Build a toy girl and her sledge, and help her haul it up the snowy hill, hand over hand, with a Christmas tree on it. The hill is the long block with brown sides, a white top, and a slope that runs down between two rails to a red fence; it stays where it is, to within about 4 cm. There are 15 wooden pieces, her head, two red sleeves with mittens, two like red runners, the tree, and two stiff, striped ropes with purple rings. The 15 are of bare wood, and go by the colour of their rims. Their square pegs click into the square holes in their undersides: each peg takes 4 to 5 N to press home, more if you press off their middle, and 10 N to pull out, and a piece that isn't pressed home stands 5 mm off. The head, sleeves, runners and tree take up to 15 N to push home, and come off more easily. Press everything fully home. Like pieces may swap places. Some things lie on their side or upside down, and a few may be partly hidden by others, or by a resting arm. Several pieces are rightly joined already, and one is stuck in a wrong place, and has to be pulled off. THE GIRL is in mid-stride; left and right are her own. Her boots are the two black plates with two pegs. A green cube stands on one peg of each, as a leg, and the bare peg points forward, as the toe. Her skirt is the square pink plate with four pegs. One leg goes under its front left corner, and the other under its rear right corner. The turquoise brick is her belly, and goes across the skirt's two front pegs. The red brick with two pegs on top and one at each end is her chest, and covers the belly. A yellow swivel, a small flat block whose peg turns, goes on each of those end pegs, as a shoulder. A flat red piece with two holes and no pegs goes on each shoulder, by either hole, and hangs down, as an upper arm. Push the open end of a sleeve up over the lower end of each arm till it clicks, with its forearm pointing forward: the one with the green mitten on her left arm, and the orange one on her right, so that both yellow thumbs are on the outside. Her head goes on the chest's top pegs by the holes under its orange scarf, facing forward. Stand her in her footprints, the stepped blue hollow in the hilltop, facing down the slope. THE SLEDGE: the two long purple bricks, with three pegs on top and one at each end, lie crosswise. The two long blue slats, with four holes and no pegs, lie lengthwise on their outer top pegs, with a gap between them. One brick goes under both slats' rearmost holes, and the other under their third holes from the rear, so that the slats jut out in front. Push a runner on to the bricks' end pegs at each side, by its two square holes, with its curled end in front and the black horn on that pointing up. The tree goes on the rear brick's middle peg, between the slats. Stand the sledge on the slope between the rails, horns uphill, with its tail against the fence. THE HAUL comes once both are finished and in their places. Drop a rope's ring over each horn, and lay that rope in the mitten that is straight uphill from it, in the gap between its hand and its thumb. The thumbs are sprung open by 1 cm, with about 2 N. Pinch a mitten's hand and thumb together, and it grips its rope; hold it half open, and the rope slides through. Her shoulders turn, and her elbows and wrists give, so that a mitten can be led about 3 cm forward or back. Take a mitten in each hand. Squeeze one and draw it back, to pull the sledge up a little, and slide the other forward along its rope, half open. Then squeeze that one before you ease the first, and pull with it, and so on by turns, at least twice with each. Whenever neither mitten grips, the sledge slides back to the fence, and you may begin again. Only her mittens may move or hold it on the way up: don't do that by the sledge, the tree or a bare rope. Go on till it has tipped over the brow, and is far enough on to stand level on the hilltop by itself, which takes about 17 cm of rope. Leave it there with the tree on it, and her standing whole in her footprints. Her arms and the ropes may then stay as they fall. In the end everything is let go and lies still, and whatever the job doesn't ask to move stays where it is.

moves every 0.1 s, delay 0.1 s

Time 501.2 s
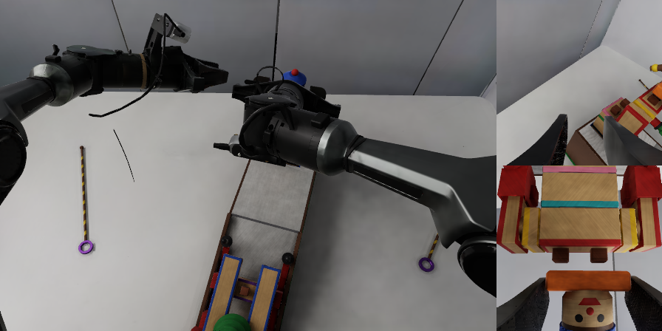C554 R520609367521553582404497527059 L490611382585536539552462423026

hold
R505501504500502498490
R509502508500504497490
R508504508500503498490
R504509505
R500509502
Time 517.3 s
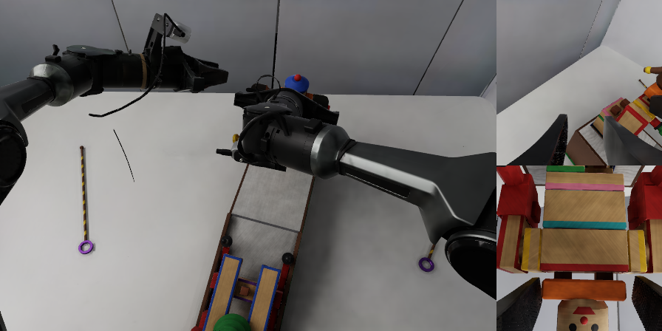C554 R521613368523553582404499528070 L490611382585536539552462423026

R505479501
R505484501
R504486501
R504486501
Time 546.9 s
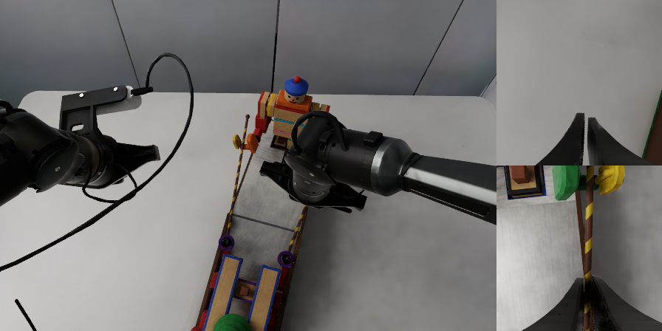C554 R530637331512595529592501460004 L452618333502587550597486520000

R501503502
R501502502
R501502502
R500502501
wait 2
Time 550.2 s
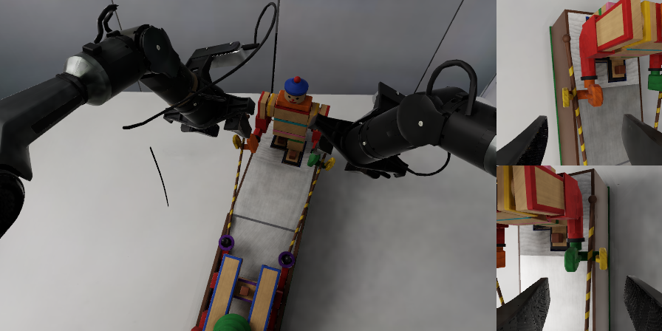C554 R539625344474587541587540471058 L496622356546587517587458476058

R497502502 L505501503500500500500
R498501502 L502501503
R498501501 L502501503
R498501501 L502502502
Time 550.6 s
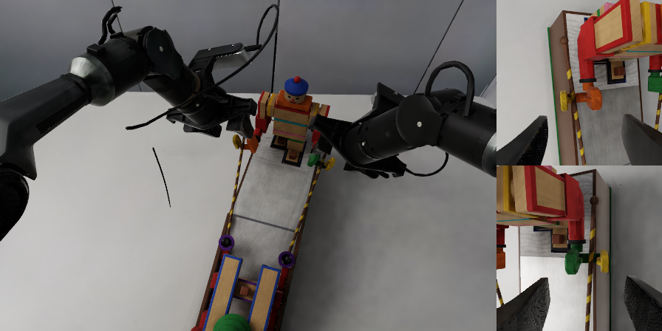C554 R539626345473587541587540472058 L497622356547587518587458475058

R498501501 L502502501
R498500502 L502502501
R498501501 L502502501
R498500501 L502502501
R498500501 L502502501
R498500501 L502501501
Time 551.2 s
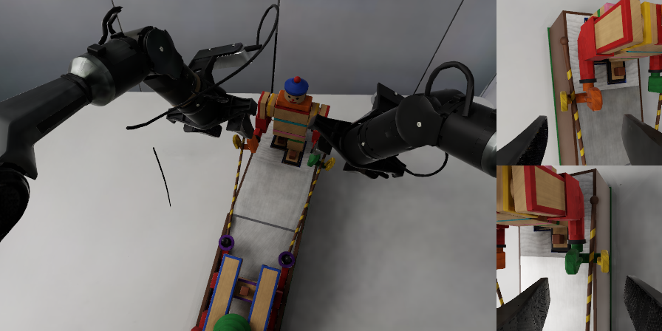C554 R539626345473587541587540471058 L497622356547587518587458475058

R498500501
R498500501
R498500501
R498500501
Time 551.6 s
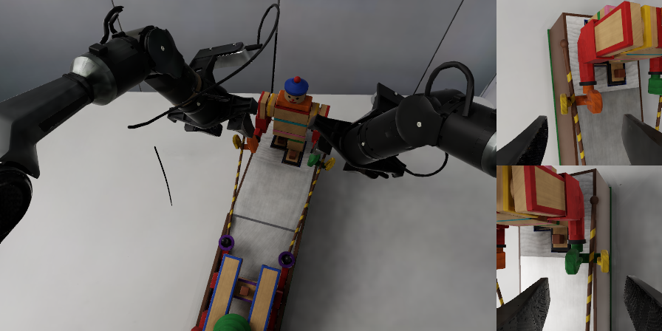C554 R539626345473587541587540471058 L497622357547587518587458475058

hold
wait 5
R499504503 L502505501
R497508506 L505510502
R495515509 L508517505
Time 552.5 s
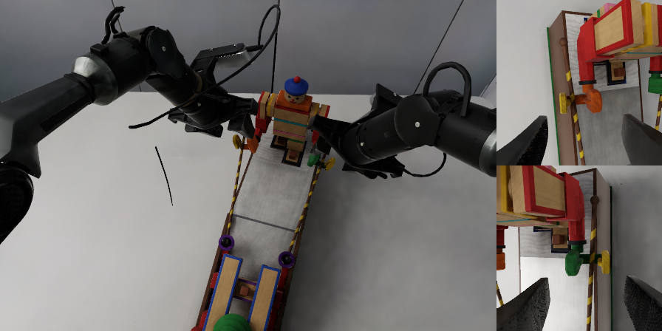C554 R538626345473587541587541471058 L497623356547587517587458475058

R493519511 L511521507
R493520511 L511522508
R493519509 L511521508
R494514506 L509516506
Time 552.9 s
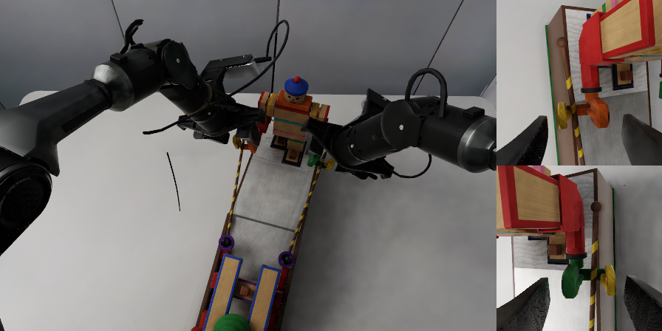C554 R537633349473587541586541470058 L500629358546587516588459475058

R495510504 L507511504
R497506501 L505506503
R499503500 L503502502
L502501502
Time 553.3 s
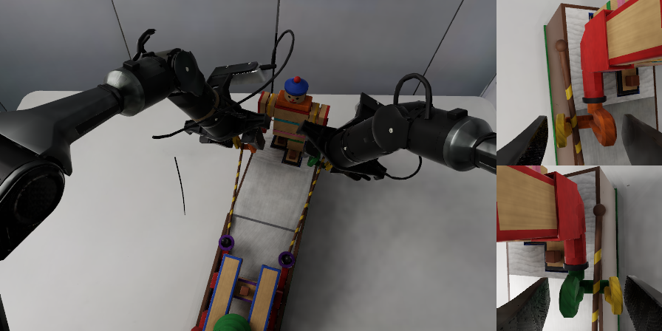C554 R536636351473587541586541470058 L502633358546588516588459475058

R499501498 L501500502
L501500502
L501500502
R500501498 L501500502
R500501498 L501500502
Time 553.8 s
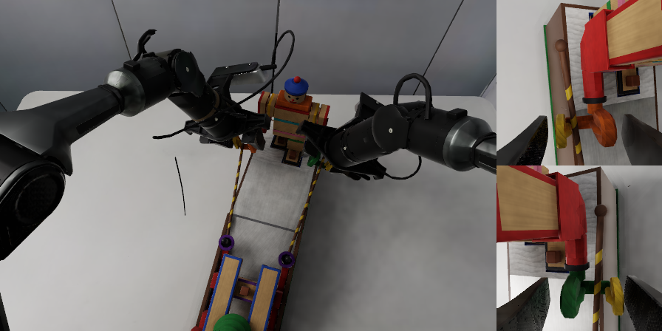C554 R536636351473587541586541470058 L502633358546587516588459475058

hold
R500501498
hold
hold
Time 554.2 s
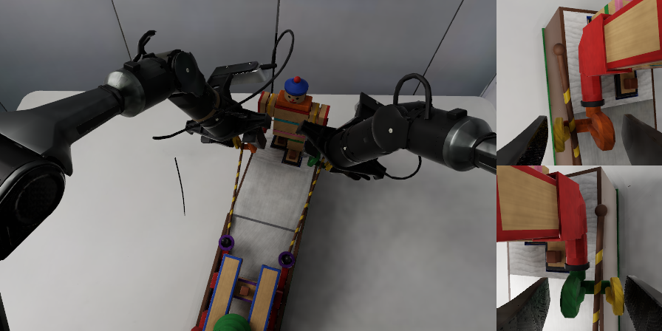C554 R536636351473587541586541470058 L503633359547587517587458475058

hold
R500500499500499500477 L500500500500501500477
R500500500500499500477 L500500500500501500477
R500500500500500500488 L500500500500501500487
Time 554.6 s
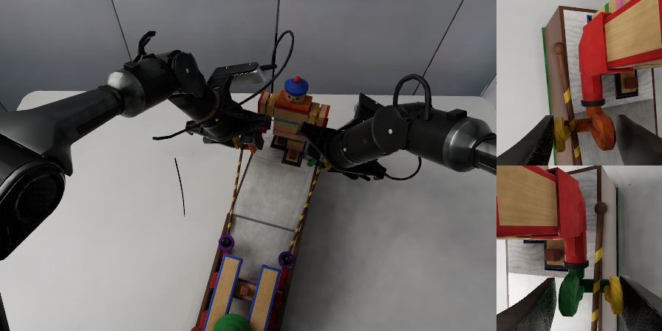C554 R536636350473587541587541471042 L503633359547587517587458475042

hold
hold
hold
hold
hold
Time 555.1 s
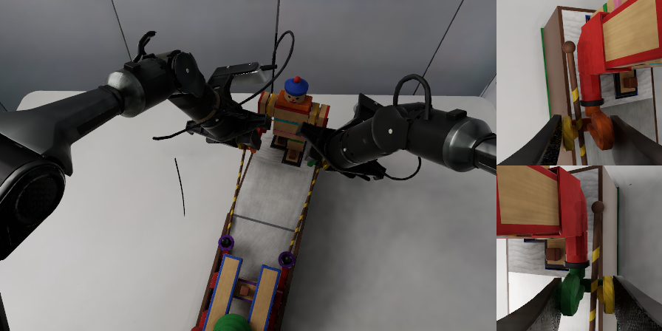C554 R535636350472587541587541471037 L503633359547587517587458474036

hold
hold
hold
hold
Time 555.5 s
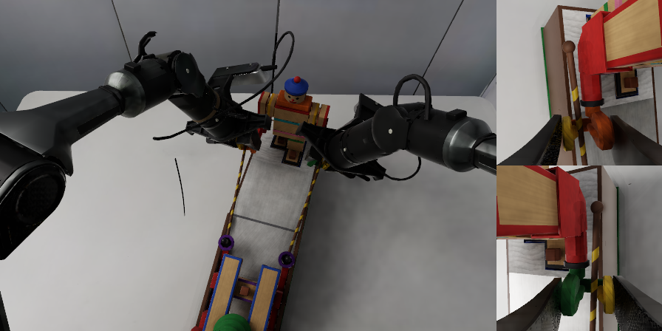C554 R535636350472587541586541471037 L503633359547587517587458474036

R500500500500500500485
R500500500500500500485
R500499500500500500489
R500499500500499500492
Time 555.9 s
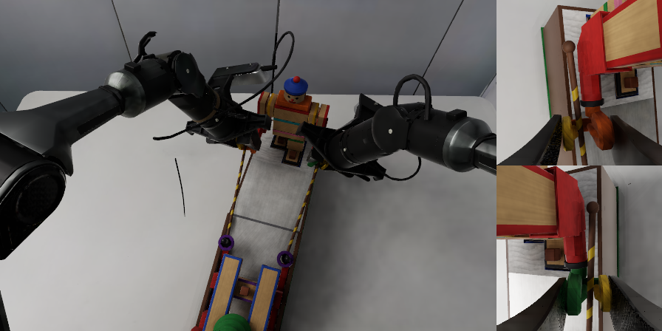C554 R535636350473587541586541471030 L503633359547587517587458474036

R500499500500499500492
R500499500500499500492
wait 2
R502498504500502499490 L500499496500493500500
R504497508499505499490 L499498492501487499500
R504497510499505500490 L498498491501488499500
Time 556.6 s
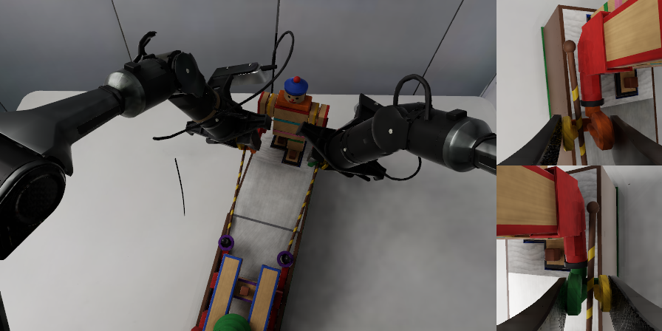C554 R536636351473587541586541470030 L503633358546587517588458477036

R504498511500503500490 L498496492502493500500
R503498511 L497496494502497500500
R503497512 L497496494
R503496511 L497497494
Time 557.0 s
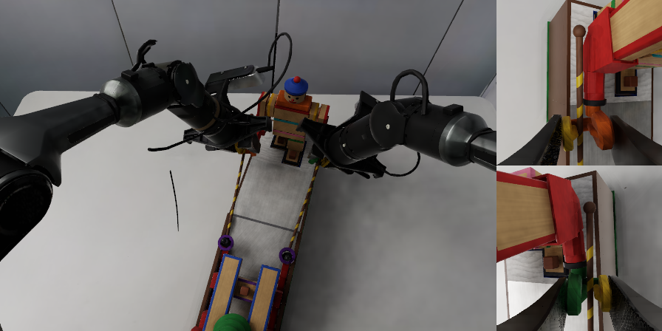C554 R536637352474588540586540467030 L502633356546586521589457484036

R503496510 L498497495
R503495510 L499498496
R502495510 L499498497
R503495510 L499498497
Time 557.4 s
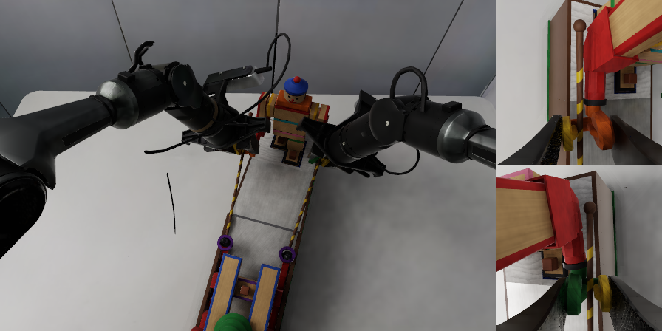C554 R536637353474588539586539467030 L502632355546586522589457484036

R503494510 L499498498
R503494509 L499499498
R502494510 L499499498
R503494509 L499499498
R502494509 L499499498
R502494509 L499499498
R502494510 L499499498
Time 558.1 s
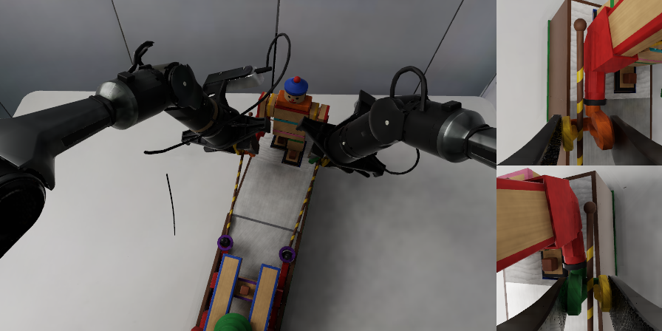C554 R536637353474589539586539467030 L502632355546586522589457484036

R503494510
R503494509
R502494509
R502494509
R502494509 L500500500500500501486
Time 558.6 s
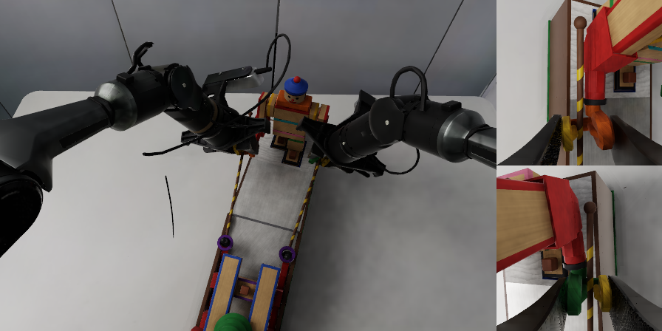C554 R536637353474589539586539467029 L502632355545586523589457484036

R502494510 L500500500500500501486
R502494509 L500500500500500500491
R502495508 L500499500500500500492
R502495508 L500499500500500500492
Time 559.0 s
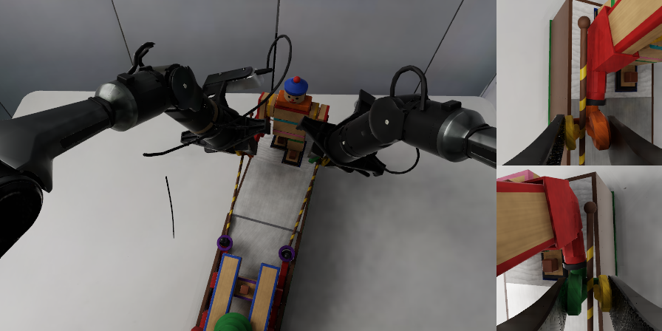C554 R536637353474589539586539467029 L501632355545586523589458484030

R502495508
R502495508
R502495508 L499502503499500500490
R502495507 L498505506498501501490
R502495507 L499505507
R501496505 L500506506
R501497504501500500514 L499505504
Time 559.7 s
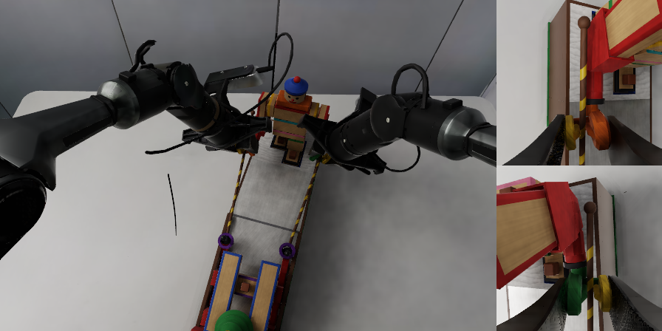C554 R537636354474588539586540467029 L502632356545586523589458484030

R501498503501500500506 L498505503
R500498503 L497504503
R498502498 L497504503
R498503495 L498504503
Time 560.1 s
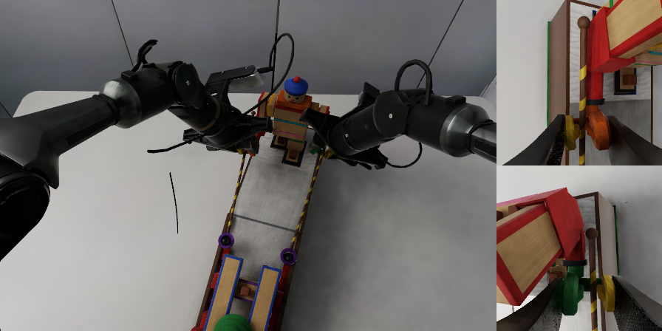C554 R537635356474587542585541467036 L502632356545587522589458484030

R498503495 L498504503
R498503495 L498503503
R495502484499499499500 L499505509
R492502473500500500500 L501506514
R492501472 L501505517499501501490
R492501474 L500504517
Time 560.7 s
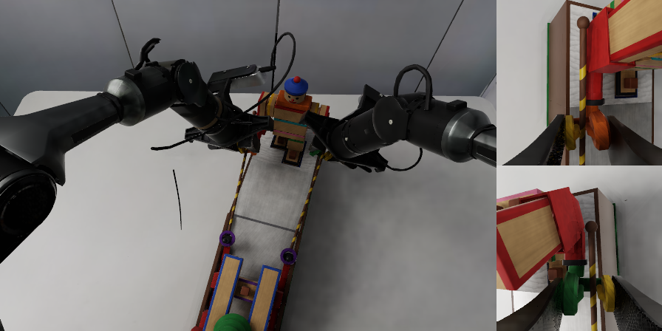C554 R537635354475586543585542467035 L503633357545587521589458484030

R494501479 L500502518
R495501480 L501501519
R495502480 L501501520502500499490
R495502480 L501500520
